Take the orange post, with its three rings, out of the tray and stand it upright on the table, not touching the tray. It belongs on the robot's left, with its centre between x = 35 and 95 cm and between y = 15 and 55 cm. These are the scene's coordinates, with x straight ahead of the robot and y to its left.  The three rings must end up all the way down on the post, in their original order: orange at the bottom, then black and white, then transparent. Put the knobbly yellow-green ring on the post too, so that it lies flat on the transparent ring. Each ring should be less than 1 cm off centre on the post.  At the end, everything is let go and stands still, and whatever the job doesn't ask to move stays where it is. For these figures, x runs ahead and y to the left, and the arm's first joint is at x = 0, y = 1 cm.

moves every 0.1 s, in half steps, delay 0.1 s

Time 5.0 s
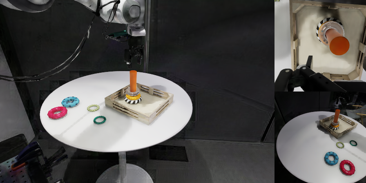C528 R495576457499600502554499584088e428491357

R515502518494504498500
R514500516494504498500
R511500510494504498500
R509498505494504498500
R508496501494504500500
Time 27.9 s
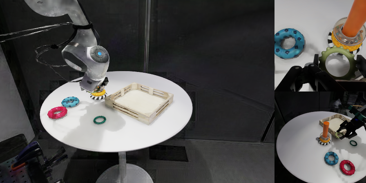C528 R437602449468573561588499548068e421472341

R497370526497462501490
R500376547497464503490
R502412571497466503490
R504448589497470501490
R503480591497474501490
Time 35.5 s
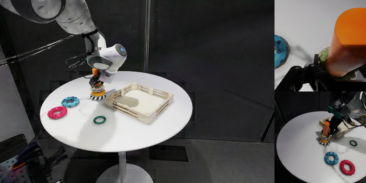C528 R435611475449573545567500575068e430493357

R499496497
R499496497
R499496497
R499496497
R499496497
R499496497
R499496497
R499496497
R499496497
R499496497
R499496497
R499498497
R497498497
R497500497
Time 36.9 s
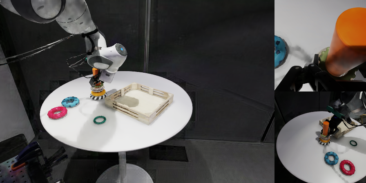C528 R435610475449573546567500575068e430493357

R498500495
R498500495
R499500496
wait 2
R501496498499500502519
R501492498499500502519
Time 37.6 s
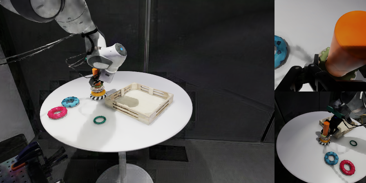C528 R435610475449573546566500575068e430493357

R516474486499500502519
R529454472499500502512
R549430452
R562414435
R564412428
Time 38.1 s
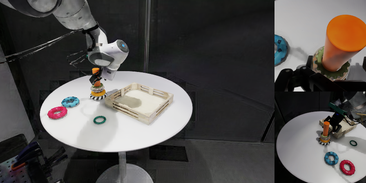C528 R439604473450573547567499574087e430489354

R561418426
R537448443
R514474462
R497496478496496501500
R492506487496496501500
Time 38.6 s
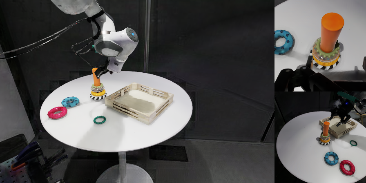C528 R449591464450573548568499573087e429481346

R495506490
R498504493
R499502496
R499502496
hold
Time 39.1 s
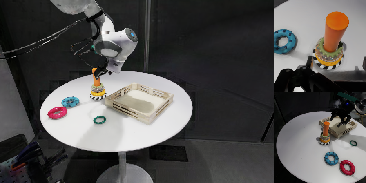C528 R448592463449573546567500574087e429481346

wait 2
R503498503
R503498503
R502498505
R501498504
hold
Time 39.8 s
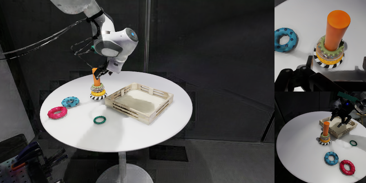C528 R448592462449573545567500575087e429481346

hold
hold
hold
hold
hold
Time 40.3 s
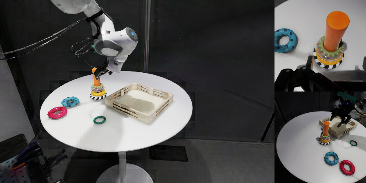C528 R448592462449573545567500574087e429481346

hold
hold
hold
hold
hold
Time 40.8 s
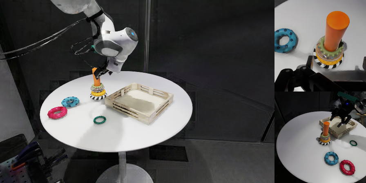C528 R448592462449573545567500574087e429481346

hold
hold
hold
hold
hold
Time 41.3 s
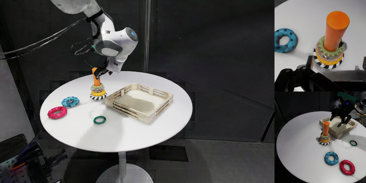C528 R448592462449573545567500574087e429481346

done
